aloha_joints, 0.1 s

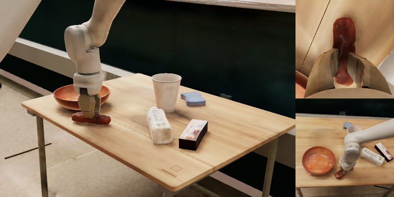R joints 4 43 54 110 132 -49 -35, 436 46 16, 0 -1 -100, -86 -50 0, 44. Camera -244 -952 513, 64 69 -34, 73 -68 0
[0.069, 0.757, 0.934, 1.918, 2.308, -0.856, -0.609, 0.31]

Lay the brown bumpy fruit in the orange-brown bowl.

[0.059, 0.726, 0.945, 1.916, 2.348, -0.872, -0.637, 0.00]
